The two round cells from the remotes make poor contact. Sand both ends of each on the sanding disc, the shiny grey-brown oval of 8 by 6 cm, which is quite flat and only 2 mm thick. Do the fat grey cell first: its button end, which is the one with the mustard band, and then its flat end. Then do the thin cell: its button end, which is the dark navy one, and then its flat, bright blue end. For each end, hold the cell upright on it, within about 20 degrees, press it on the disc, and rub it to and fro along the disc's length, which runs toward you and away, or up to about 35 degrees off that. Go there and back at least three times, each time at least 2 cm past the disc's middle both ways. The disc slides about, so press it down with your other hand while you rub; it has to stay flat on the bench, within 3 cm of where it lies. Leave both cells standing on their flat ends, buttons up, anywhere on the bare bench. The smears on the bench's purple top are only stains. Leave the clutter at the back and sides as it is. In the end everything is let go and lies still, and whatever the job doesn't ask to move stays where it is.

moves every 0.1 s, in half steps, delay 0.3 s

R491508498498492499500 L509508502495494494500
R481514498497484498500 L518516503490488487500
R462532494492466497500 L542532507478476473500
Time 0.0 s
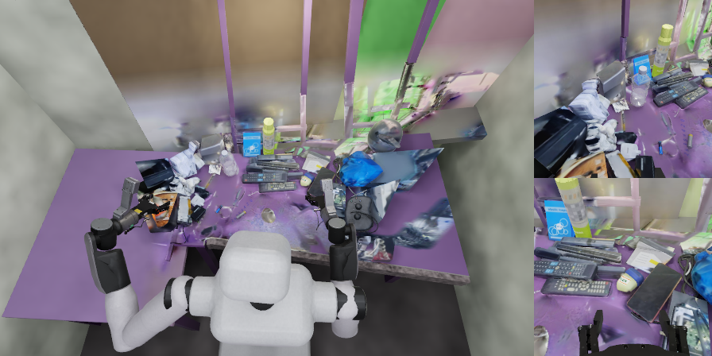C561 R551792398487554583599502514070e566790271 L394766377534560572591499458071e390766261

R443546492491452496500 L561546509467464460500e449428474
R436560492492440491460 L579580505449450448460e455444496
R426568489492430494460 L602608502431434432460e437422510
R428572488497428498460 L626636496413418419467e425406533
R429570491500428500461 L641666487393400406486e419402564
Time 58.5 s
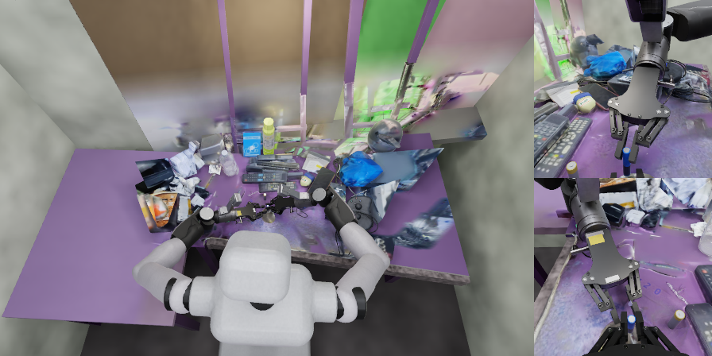C561 R497818392414551507509501600009e588765318 L494822391591530529531499405023e396769309

R499536522488496506491 L515536481491478518476
R499530522489498504491 L522526481493486512489
R497518518495498504491 L520514487497492508500
R497508508 L510508493498496503500
R498502503 L504504495e504508491
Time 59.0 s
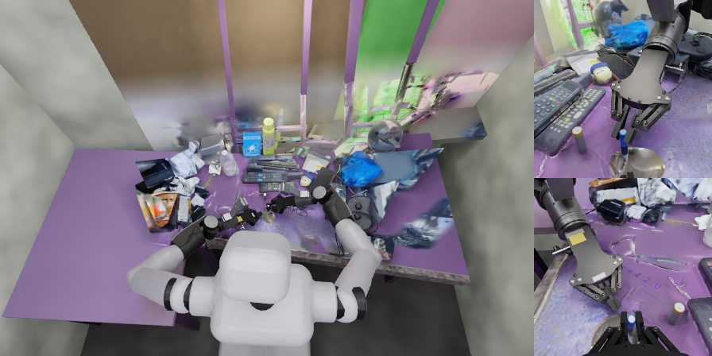C561 R497824395412548501506508600009e582766322 L492830390577547543549500413000e392768304

hold
hold
hold
hold
R497500500499496502491 L500504497500502500500
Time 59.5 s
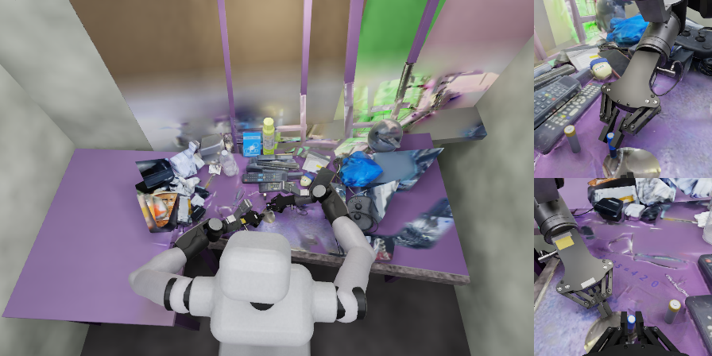C561 R497825397412547500505509599009e578766325 L494832389575549545551500414000e393770303

R497506500500490503491 L500508497500504500500
R496510502499490504491 L498512499500506500500
R497514500499490504491 L500512500500506500500
R499512502499494502491 L500512503
R499510502 L500512503
R501510498 L497512500
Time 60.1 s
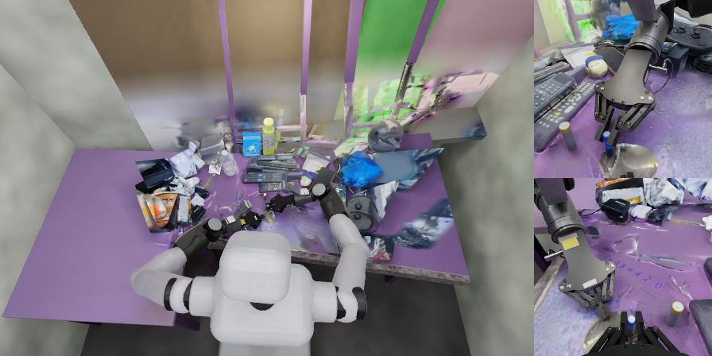C561 R497827396411545494498509600009e573765328 L494834388576549542549499413000e394770303

R502508497e501492506 L496510499
R503508492e510494500 L496510499
R509512484 L494510498
R511512476 L494510498
R513512467 L495510496
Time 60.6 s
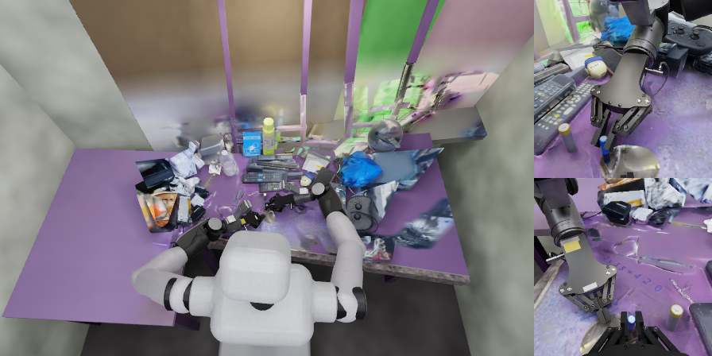C561 R495827397410543493497510599009e570764330 L494834388577548542548499412000e395771304

R512514464 L495510496
R512516464 L495510496
R511518463 L495510496
R511518463e531494486 L495510496
R512518461e531492486 L495510496
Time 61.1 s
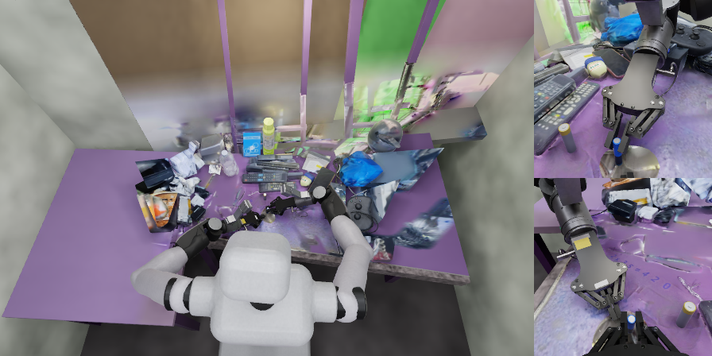C561 R497827392410544494497508600009e577765327 L494834388577548542548499412000e395771304

R516518459498496496491 L495510496
R515516461 L497508498
R512516464 L496508499
R511518468 L494508498
R508512483 L495508496
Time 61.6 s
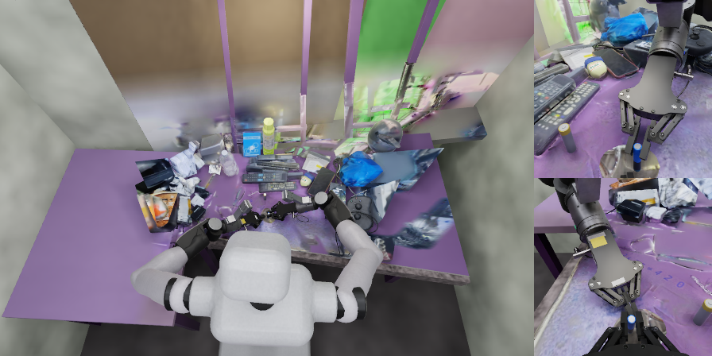C561 R498827386410543494497508600009e584764323 L494834388577548542548499412000e395771304

R506508495 L497508498
R504508508 L496508499
R500510520 L494506498
R499510527e477490527 L494506498
R499508527e477488527 L497506498
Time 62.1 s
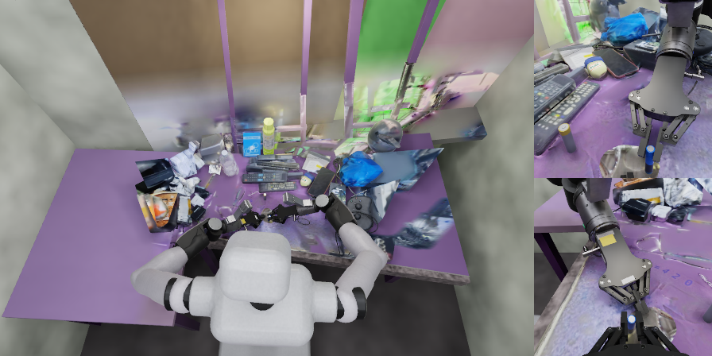C561 R498827383410543493496509600009e586764321 L494834388577548542548499412000e395771304

R501508528 L496506499
R500508530 L494506498
R500504530 L496506499
R498506529 L496506499
R498510529 L496506499
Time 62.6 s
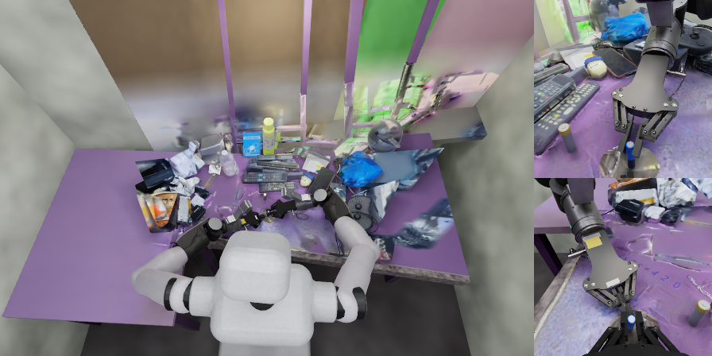C561 R497827390410543492496510599009e580763327 L494834388577548542548499412000e395771304

R499510524 L496506499
R501508521 L497506498
R505508506 L497506498
R506508495 L497504498
R510510480 L497504498
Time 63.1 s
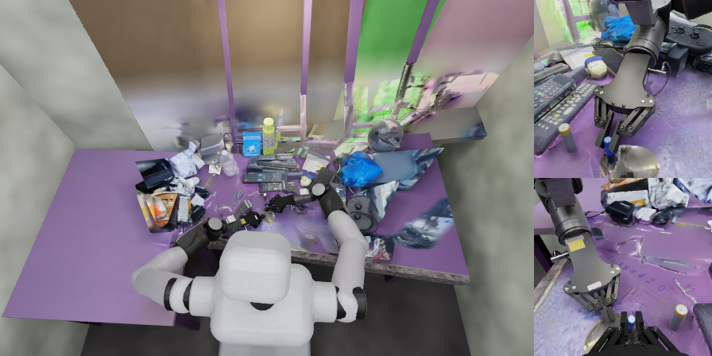C561 R496827396410543492496510599009e572762332 L494834389577548542548499412000e395771304

R511510468e541494486 L497506498
R512512464e541492486 L496506499
R515512464 L496506499
R513512463 L497506498
R512516464 L497506498
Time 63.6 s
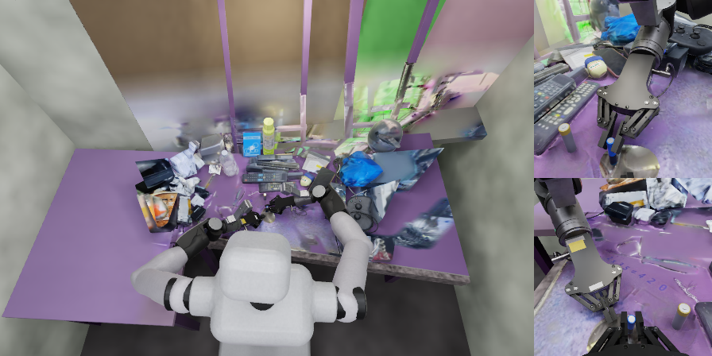C561 R496827394410543494498509600009e576761330 L494834389577548542548500412000e395771304

R511516463 L496504499
R513516460 L496504499
R513514460 L497506498
R512518464 L497506498
R511518468 L496504499
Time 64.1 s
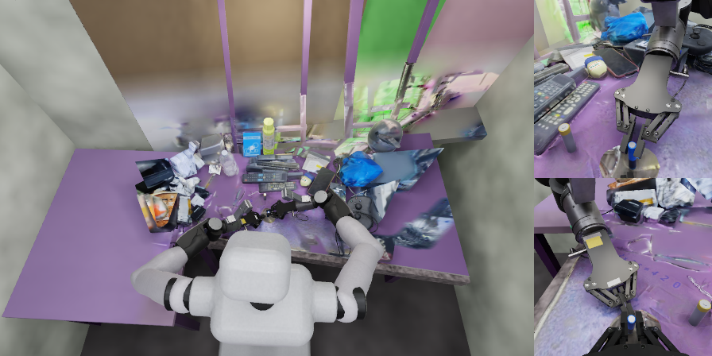C561 R497827387410543494497508600009e583761326 L494834389577548542548499412000e395771304

R509514482 L496504499
R506510495 L497506498
R504510508 L497504498
R501510518 L496504499
R499508527 L496506499
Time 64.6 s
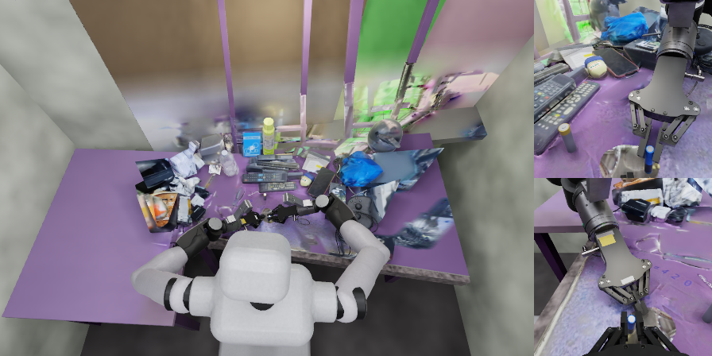C561 R498827383410543494497508600009e587761324 L494834388577548542548499412000e395771304

R500508530 L497506498
R501508531 L497504498
R501506531 L496504499
R500506530 L496506499
R499504532 L497506498
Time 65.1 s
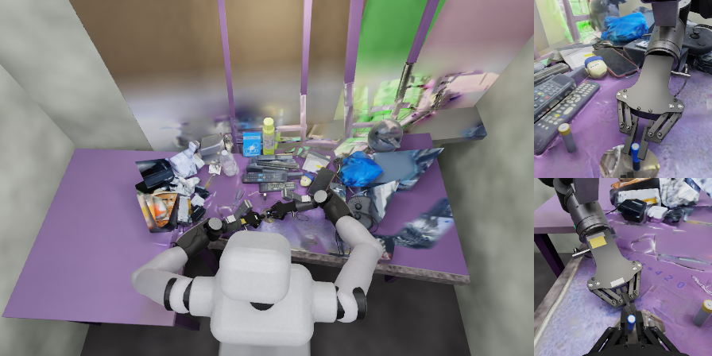C561 R497827388410543492496510599009e582761327 L494834388577548542548499412000e395771304

R499502532 L497504498
R499500527 L496504499
R499502522 L496504499
R501504506 L497504498
R504508495 L497504498
